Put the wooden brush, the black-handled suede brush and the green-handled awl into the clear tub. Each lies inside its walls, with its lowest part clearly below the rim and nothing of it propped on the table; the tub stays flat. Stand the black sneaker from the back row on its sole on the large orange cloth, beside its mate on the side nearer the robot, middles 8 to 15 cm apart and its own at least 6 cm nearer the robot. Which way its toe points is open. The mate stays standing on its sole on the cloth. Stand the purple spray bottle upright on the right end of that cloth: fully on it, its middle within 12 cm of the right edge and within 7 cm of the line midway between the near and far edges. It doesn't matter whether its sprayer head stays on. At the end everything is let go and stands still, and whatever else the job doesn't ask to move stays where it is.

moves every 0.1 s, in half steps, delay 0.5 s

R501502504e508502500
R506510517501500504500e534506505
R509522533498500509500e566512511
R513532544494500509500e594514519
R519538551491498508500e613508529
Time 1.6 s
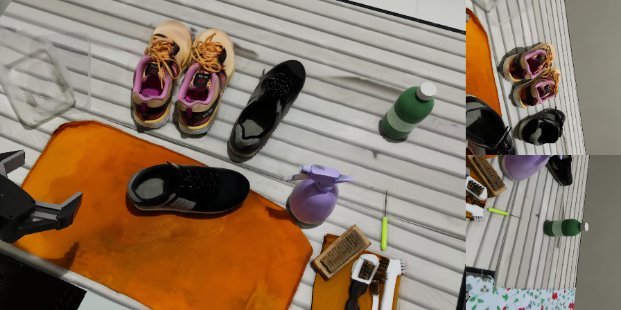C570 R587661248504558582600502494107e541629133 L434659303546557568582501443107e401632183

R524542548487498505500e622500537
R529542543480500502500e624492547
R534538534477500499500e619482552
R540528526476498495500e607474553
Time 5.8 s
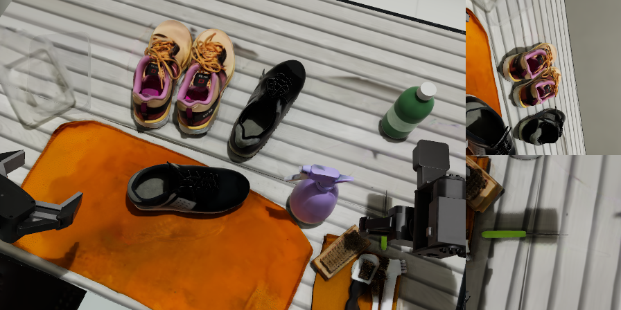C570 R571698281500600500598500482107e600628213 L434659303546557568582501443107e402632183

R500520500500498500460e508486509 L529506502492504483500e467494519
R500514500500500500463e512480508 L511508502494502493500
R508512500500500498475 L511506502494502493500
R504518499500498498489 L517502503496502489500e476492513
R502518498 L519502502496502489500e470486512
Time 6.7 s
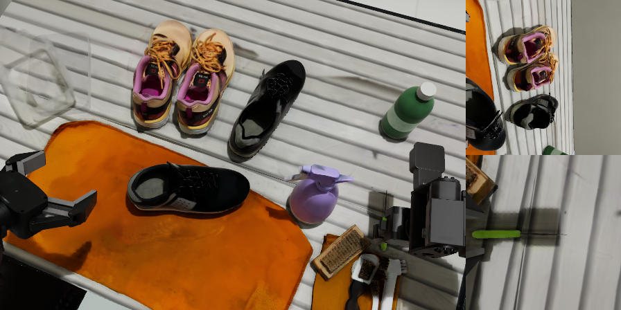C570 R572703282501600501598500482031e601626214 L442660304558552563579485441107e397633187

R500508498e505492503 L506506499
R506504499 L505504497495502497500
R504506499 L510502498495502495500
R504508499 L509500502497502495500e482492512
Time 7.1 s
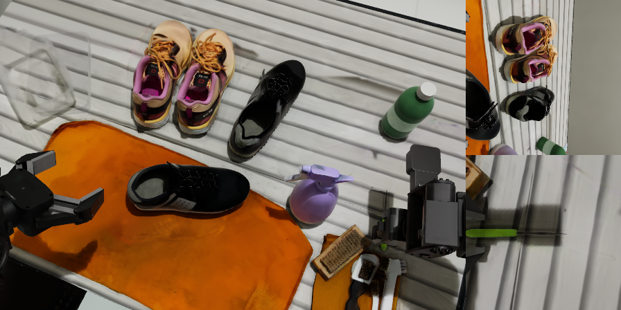C570 R572705282501600501598500482030e600627215 L444661304561551560577478440107e394632189

R502508498 L509500502497502495500e478488511
R498508498 L507504496495502495500
R498506498 L508504498497500495500
R500506498 L508502500497500495500
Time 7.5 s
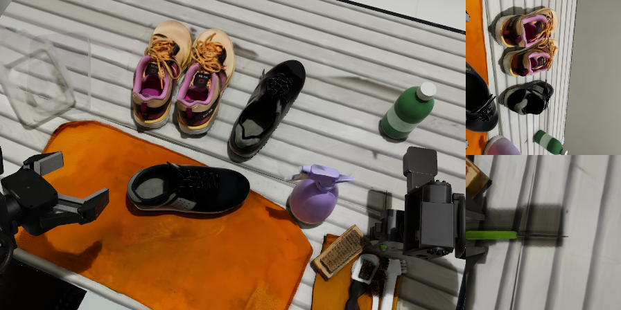C570 R572707282500600501598500482030e600626215 L447661303565550558575472440107e391631192

R500506498 L508500500495502495500e488496511
R500506498 L508498500495502495500e486494513
R500504498 L506500501497500495500
R499504496 L506500501497500495500
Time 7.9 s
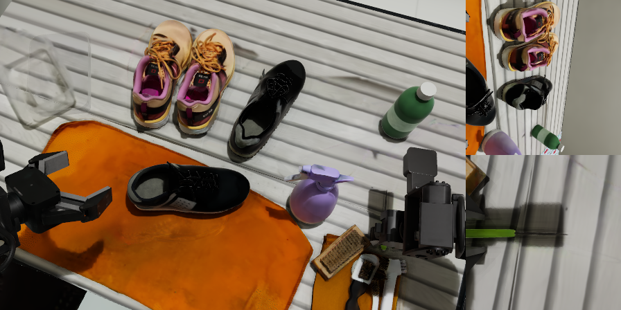C570 R572708282501600501598500482030e600627215 L448661304567549556573469440107e388630193

R499506496 L510500500494502493500
R500504498 L506500501
hold
hold
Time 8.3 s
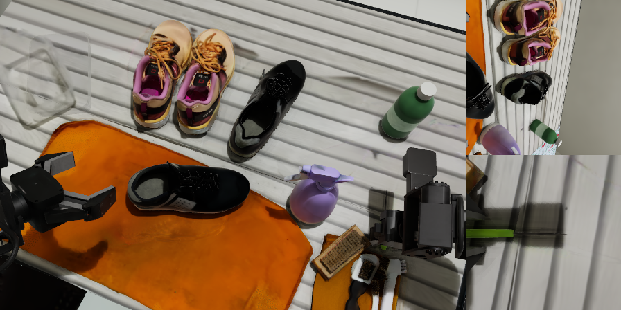C570 R572709282501600501598500482030e600627215 L450661303569548554572464440107e387630195

hold
hold
R500500500500500500470 L512498499494500491500
R500500500500500500470 L524494499486502481500
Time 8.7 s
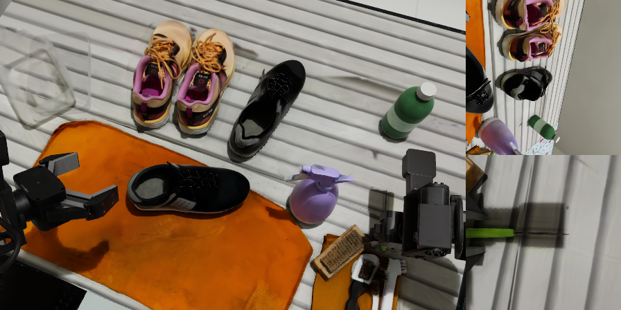C570 R572709282501600501598500482030e600627215 L452661303571547552570460441107e387631196

R500500500500500500482 L527492500481504479500
R500500500500500500491 L525490503482504481500
R500500500500500500491 L521484504484504481500
R500500500500500500491 L519482502482504481500
R500494500 L517482503482502483500
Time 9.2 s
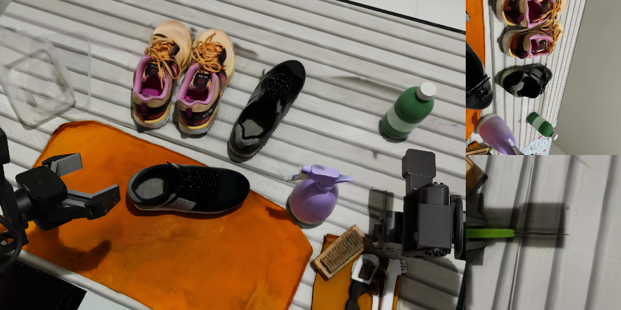C570 R572709282501600500598500482014e600627215 L453661303574545550567454442107e387632198

R500488500 L517480505483504485500
R500482500 L515478503483504485500
R502480502 L513476503485504487500
R503474503 L510478500485504489500
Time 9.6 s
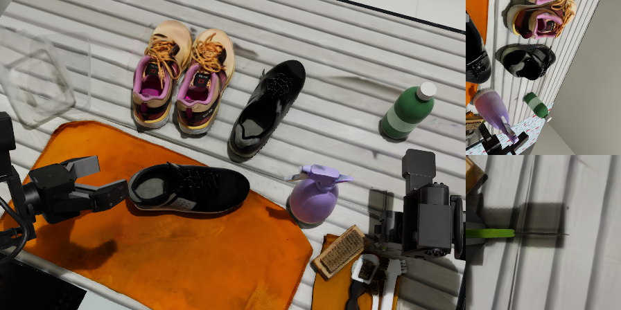C570 R572709282500600500598500482009e600627215 L459658302582540541557436448107e388637204

R503470503 L508480500488504490500
R503472503 L506486501490504492500
R503472503 L506486501490504492500
R503470503 L506482501490504492500
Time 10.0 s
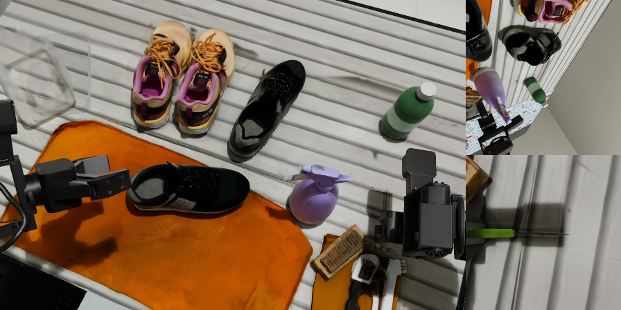C570 R571707281500600500598500483009e600626215 L462654302587535534548424456107e386639212

R503472505e515474503 L504484501491502494500
R503484503e513478503 L502494502
R504492501
hold
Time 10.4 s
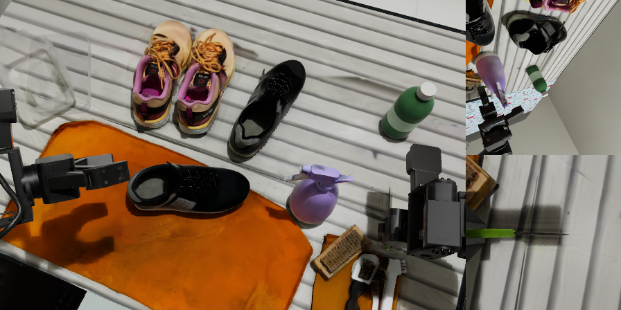C570 R571702281500600500598500483009e602625215 L464650302591532528541417462107e384638216

hold
hold
hold
hold
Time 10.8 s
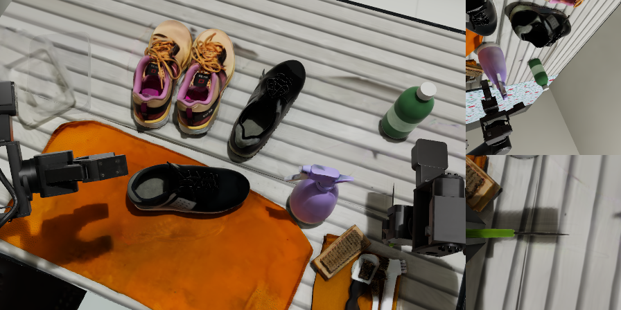C570 R572698282500600500598500483009e604622215 L465647302592530525537414466107e382637219

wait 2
R492492500502502508491e503500493
R469468500505506525491e508498478
R445430499510510547491e516494460
R434392500515512560491e521488444
R439360501520512565491e523480436
R446342497523508563491e523476434
R459344490523504552491e520474441
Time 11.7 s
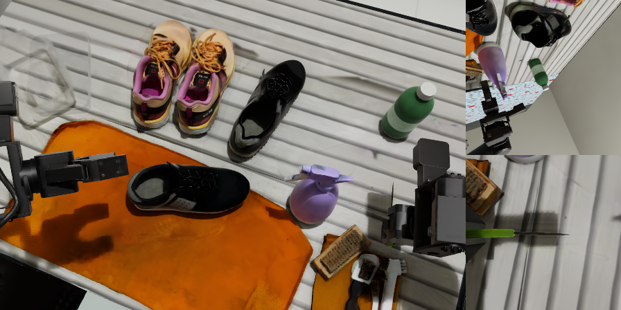C570 R570696282495600501598505481009e604621213 L465647302592530525537414466107e382637219

R470368486519502541491e514476452
R485418489511500524491e508484470
R496470493504500507491e503494487
R500496498
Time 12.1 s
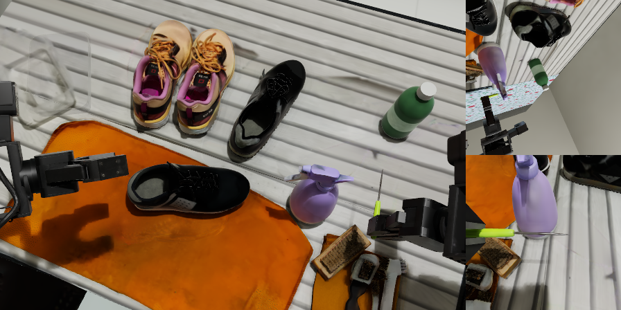C570 R555671282452587515584550477009e608618203 L465647302592530525537414466107e382637219

hold
hold
hold
R481502506501500506491e495510503
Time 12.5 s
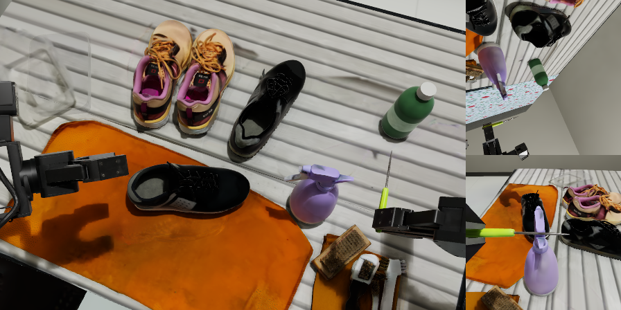C570 R550649280433570524568571483009e611614195 L465647302592530525537414466107e382637219

R430500517504500518491e483534514
R365494529507500531491e465564528
R313474533511500545491e447588538
R288442531516500554491e427598540
R288406522517502560491e412598539
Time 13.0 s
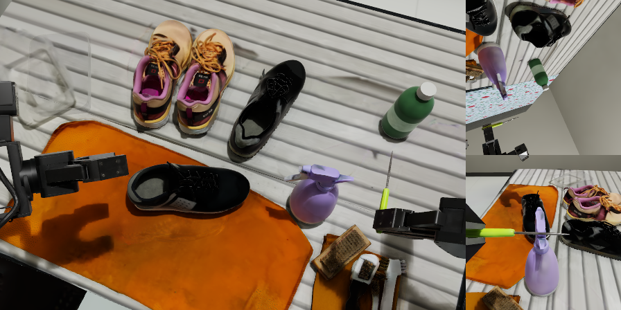C570 R549648280432569524567572483009e610615195 L465647302592530525537414466107e382637219

R310378512520506563491e405590532
R349366503519506559491e407574526
R397380495512506547491e422554519
R444420496508504529491e451530510
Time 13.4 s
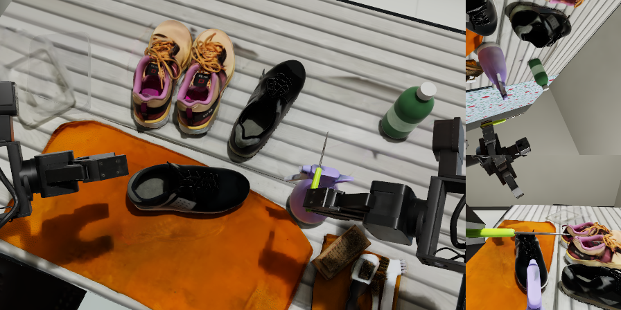C570 R520644288418548530547588488009e602628201 L465647302592530525537414466107e382637219

R476466495505500513491e480512504
R494494499
hold
hold
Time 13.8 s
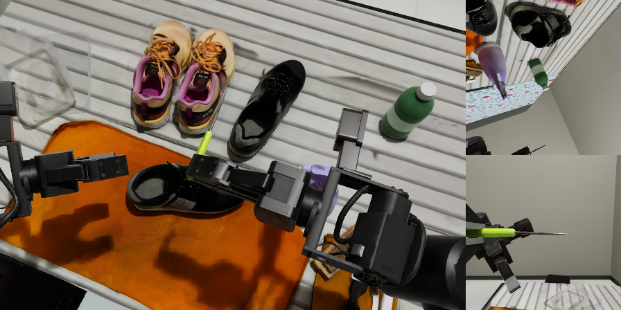C570 R485620292408506539506600499009e585644207 L465647302592530525537414466107e382637219

hold
L500492500500502498500e495494503
L501472496499504494500e475474509
L502446491496506489500e454448516
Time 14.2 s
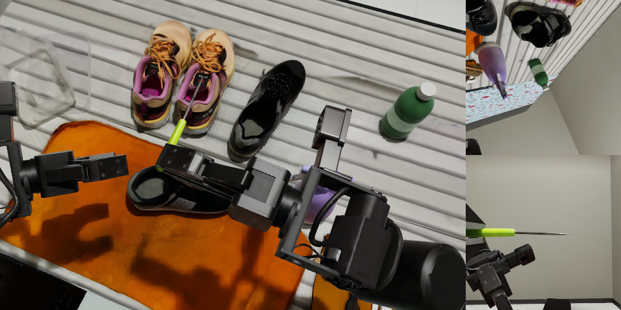C570 R480612291408496539497600502009e580647209 L465647302592530525537414466107e381636219

L510426488493510487500e439426529
L522416487488514484500e436408546
L536410486482516481500e440398564
L549416488475514481500e453396575
L559428488472514481500e468404582
L565446488468514484500e485416585
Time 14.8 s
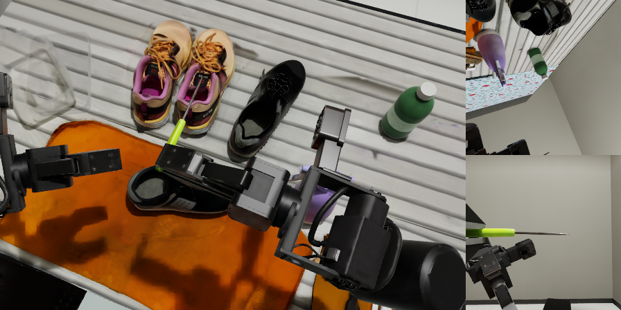C570 R480612291408496539497600502009e580647209 L466639302595524522530411467107e375629223

L561462491471510488500e497434580
L550476494476506491500e505454562
L531488493485504495500e504476538
L513496495496504499500e503490516
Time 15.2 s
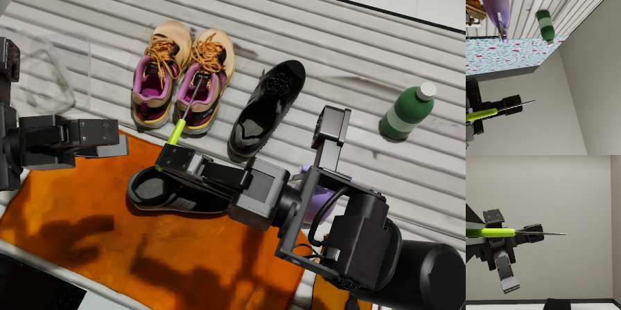C570 R480612291408496539497600502009e580647209 L474620300599511510513403479107e365610236

L503498497
L502498500
L502498498
L500496498
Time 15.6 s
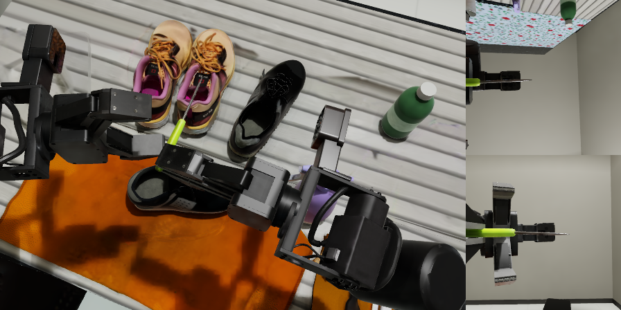C570 R480612291408496539497600502009e580647209 L485613300600504504504400498107e364597250

L500496498
hold
hold
hold
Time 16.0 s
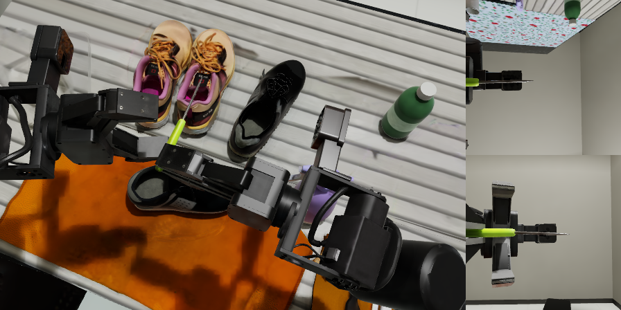C570 R480612291408496539497600502009e580647209 L486613299600504502504400499107e364596252

L500498500500500498460
L500498500500500498460
L500502500498500500460
L500502500498500500460
L500500500500500500460
L500500500500500500460
L500500500500500500462
L500500500500500500476
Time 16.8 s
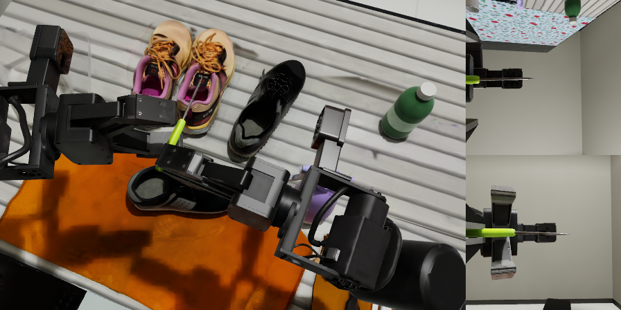C570 R480612291408496539497600502009e580647209 L486612299600503502503400499073e364596252

L500500500500500500492
L500500500500500500493
L500500500500500500493
hold
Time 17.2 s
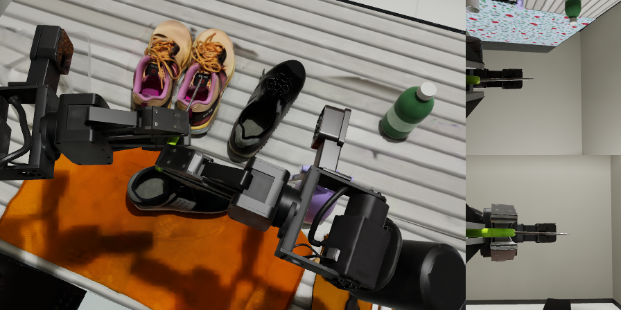C570 R480612291408496539497600502009e580647209 L486612299600503502503400499017e364596252

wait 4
R500502500500500498540
R500502500500500500540
R500498500500500502540
R500500500500500500540
R500500500500500500530
R500500500500500500517
R500500498500500500505
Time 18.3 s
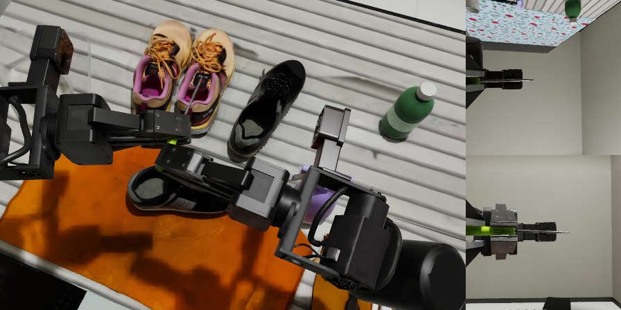C570 R480613291408497539497600502026e580647209 L486612299600503502503400499008e364596252

R500500498
R500500500
hold
hold
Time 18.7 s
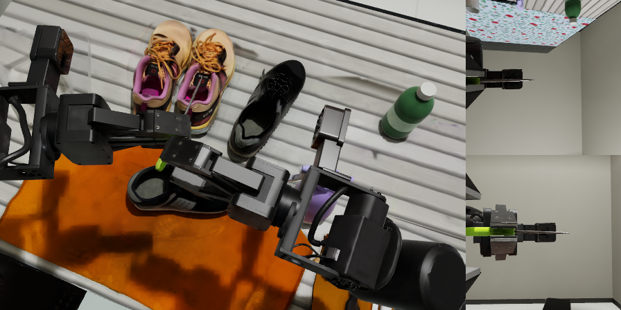C570 R480613291408497540497600502076e580647209 L486612299600503502503400499008e364596251

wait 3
L497504505502498502493e500502498
L489516517508496507493e499506494
L474532534514494516493e500514490
L458548554519490523493e501522487
L444560573524486528493e501530485
L431574588527484533493e505536487
L417586601526480537493e508544490
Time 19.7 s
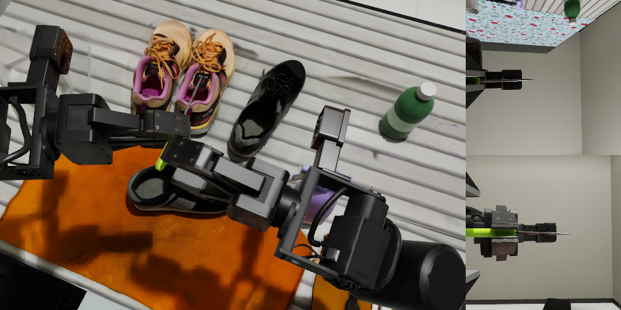C570 R480613291408496539497600502077e580647209 L485614300600505503505400497008e364597251

L403594611523476542493e513552493
L391604613520474545493e518558500
L385608614516474548493e526562509
L384614608510474549493e533564520
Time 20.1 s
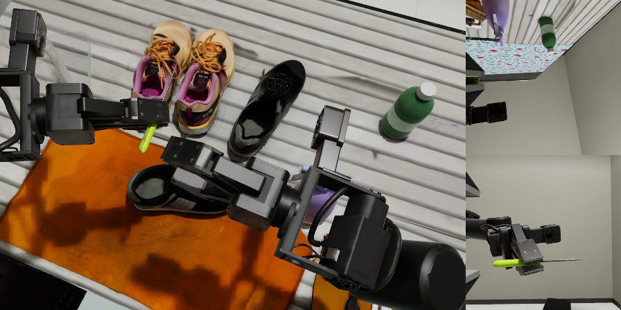C570 R480613291408496539497600502077e580647209 L476625311597522512523404483008e364602249

L389612601506474548493e539562529
L395612592502476549493e544558536
L406606579498478547493e548552545
L420596568495482544493e552544550
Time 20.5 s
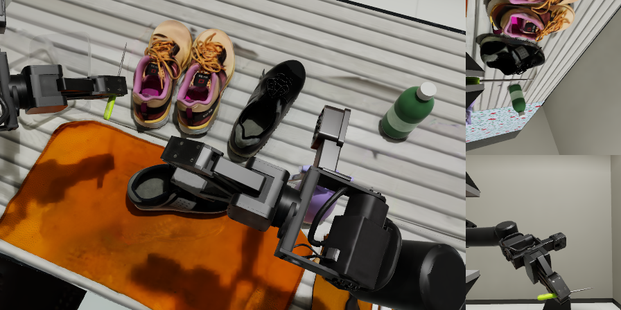C570 R480613291408496539497600502077e580647209 L454647333581549532557422475008e367612248

L432582557493486542493e552536554
L445566550492488540493e552526554
L458548544493490536493e548518551
L466536534493494532493e542512546
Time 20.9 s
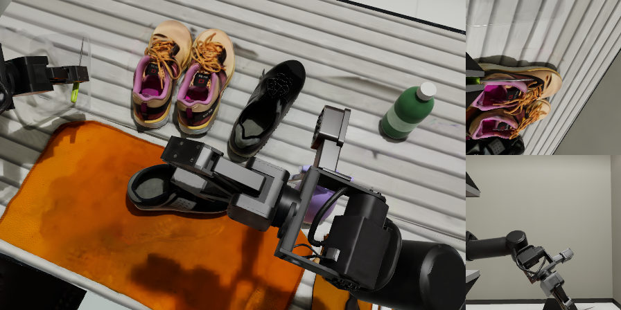C570 R480613291408496539497600502077e580647209 L430672352549574546586451486008e375624254

L475522528493496526493e537506539
L484512522496496519493e527502529
L493506514498498511493e516500517
L499504504e508500507
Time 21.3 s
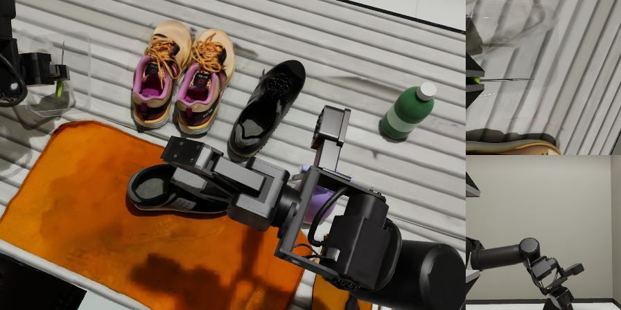C570 R480613291408496539497600502077e580647209 L415689363518587545598481498008e385631264

hold
hold
hold
hold
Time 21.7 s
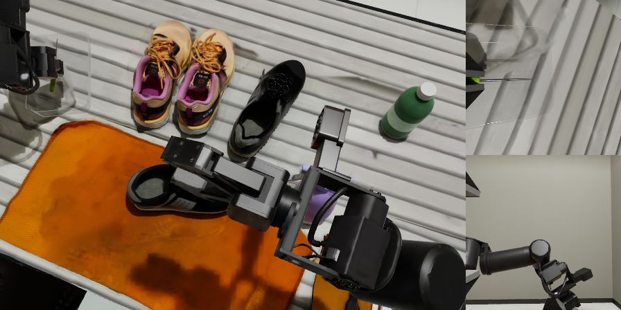C570 R480613291408496539497600502077e580647209 L410693368501591542600498502008e392632271

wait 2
R498508500497500497500e504498501
R492530502491500486500e514488509
R488560502484500473500e527476523
R490590502477500460500e540464533
R506620499468502447500e547452537
R533642493462506438500e553440538
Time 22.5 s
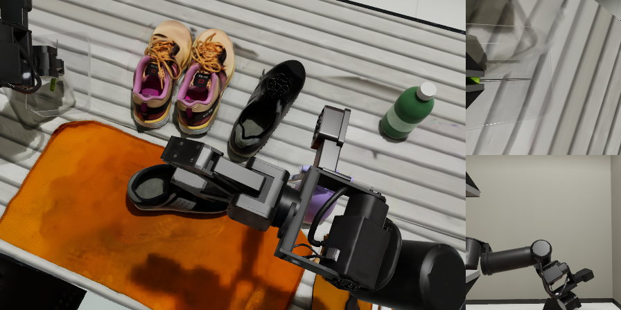C570 R480613291408498540498600501077e581646210 L410693368500591542600499502008e393632272

R568656486459510431500e556430535
R608660477456514428500e557424529
R643648470456520426500e555420519
R669626460454526428500e550422512
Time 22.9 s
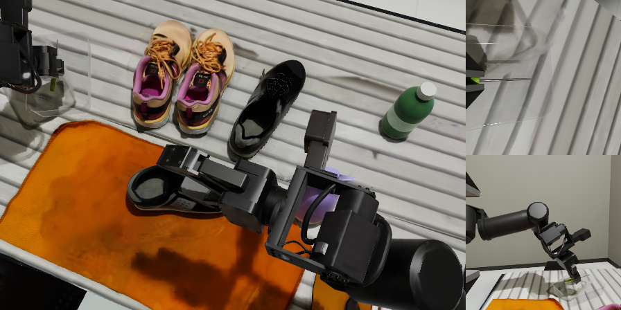C570 R480629292412526540522597486077e586641213 L410694368500591542600499502008e393632272

R678594450458528435500e544426503
R670566446461530443500e538434496
R646542445466528454500e529446494
R609522454475520467500e521458492
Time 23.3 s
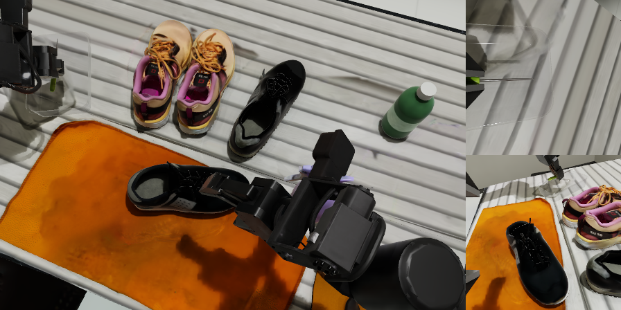C570 R498663289442576530561564454077e597628219 L410694368500591542600499502008e393632272

R564508472486512481500e513476493
R522502489494504493500e505490497
R501500496
hold
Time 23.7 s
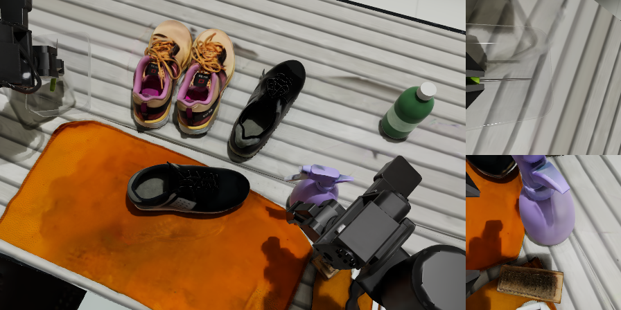C570 R534682278488599509566515426077e606614220 L410694368500591542600499502008e393632272

hold
hold
hold
R498512498500500502485 L500508500
